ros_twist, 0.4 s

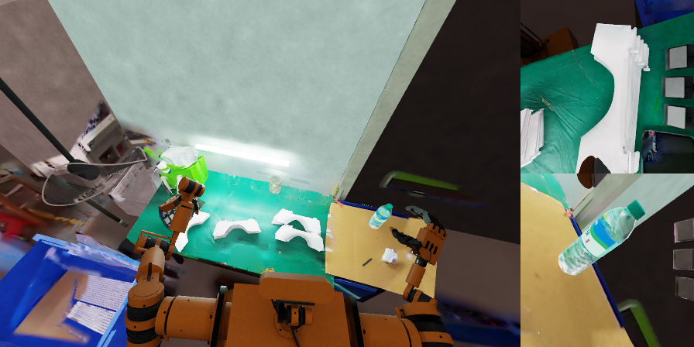R 488 -593 227, 53 50 -69, -47 85 25, 99, tips -129 -38 143, -205 -148 121, -184 -181 118, -157 -206 105. L 529 507 79, -36 -68 -64, -64 68 -36, 90, tips -131 49 137, -183 151 123, -157 179 122, -130 204 110. Camera -74 73 1258, 63 4 -78, 8 -100 1

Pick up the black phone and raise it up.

right_twist: {linear: {x: 0.173, y: 0.119, z: 0.194}, angular: {x: 0.75, y: -0.17, z: 0.15}}
right_gripper: {position: 0.088}
right_thumb: {thumb_x: -0.002, thumb_y: -0.006, thumb_z: -0.004}
right_index: {index_x: 0.032, index_y: 0.022, index_z: 0.013}
right_middle: {middle_x: 0.032, middle_y: 0.024, middle_z: 0.013}
right_ring: {ring_x: 0.030, ring_y: 0.023, ring_z: 0.014}
left_twist: {linear: {x: 0.051, y: -0.018, z: -0.013}, angular: {x: 0.00, y: 0.00, z: -0.01}}
left_gripper: {position: 0.089}
left_thumb: {thumb_x: 0.000, thumb_y: 0.000, thumb_z: 0.000}
left_index: {index_x: 0.002, index_y: -0.003, index_z: -0.002}
left_middle: {middle_x: 0.000, middle_y: 0.000, middle_z: 0.000}
left_ring: {ring_x: 0.000, ring_y: 0.000, ring_z: 0.000}
